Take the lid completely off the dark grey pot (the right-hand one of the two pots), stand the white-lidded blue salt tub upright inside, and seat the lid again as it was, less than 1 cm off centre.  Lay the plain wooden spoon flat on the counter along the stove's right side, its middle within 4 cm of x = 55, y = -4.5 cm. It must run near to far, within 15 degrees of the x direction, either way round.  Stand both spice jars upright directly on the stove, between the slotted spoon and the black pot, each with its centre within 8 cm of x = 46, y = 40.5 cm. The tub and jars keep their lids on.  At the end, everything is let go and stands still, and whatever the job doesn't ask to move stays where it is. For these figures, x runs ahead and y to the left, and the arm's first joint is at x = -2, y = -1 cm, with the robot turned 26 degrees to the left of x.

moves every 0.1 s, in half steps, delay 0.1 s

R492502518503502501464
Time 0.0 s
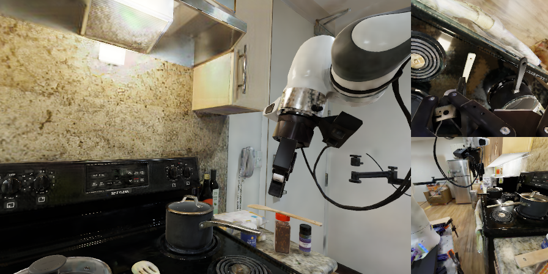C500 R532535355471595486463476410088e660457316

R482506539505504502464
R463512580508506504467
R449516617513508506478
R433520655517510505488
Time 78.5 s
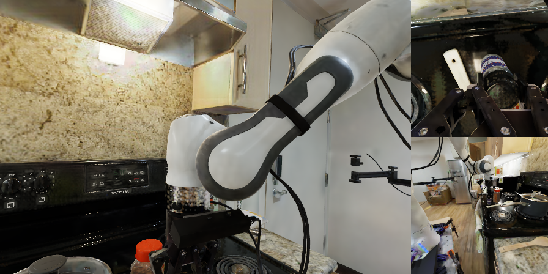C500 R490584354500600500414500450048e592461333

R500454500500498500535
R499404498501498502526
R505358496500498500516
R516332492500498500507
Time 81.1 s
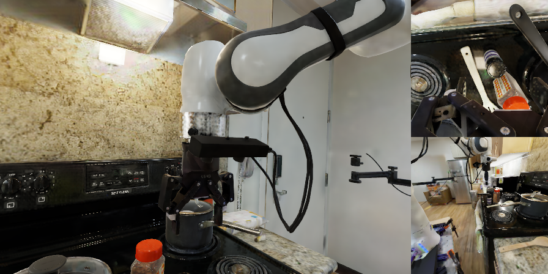C500 R495551351500600500414500449088e610454329

hold
R498502501
R498502501
hold
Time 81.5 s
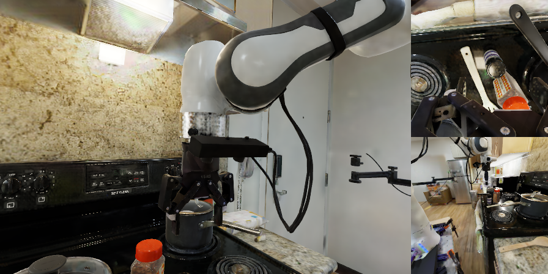C500 R495551351500600500414500449088e609454329

hold
hold
hold
hold
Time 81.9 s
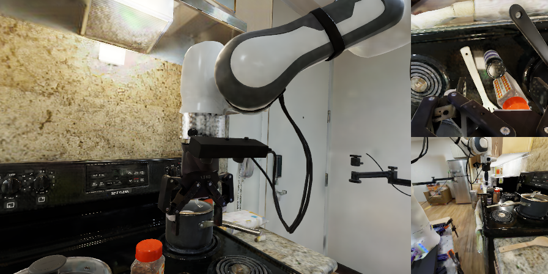C500 R495551351500600500414500449088e609454329

hold
hold
hold
hold
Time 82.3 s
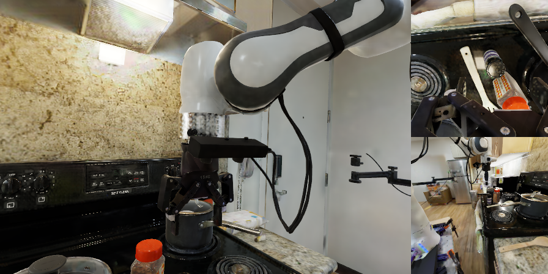C500 R495551351500600500414500449088e609454329

done
